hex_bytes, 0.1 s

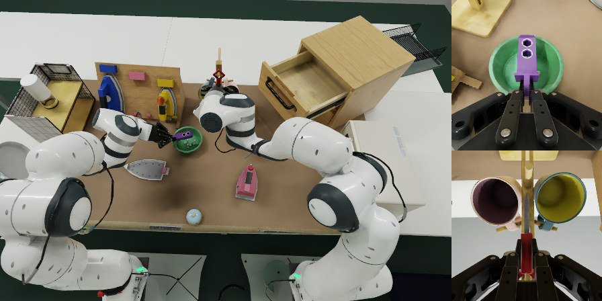R -23 783 731, 4 49 87, -100 -1 5, 16. L -232 969 588, 64 74 20, 29 1 -96, 9. Camera 1046, 1 88 48, 100 -1 0

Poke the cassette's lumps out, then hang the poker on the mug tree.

805802813800800800FF2800800800800800800FFF
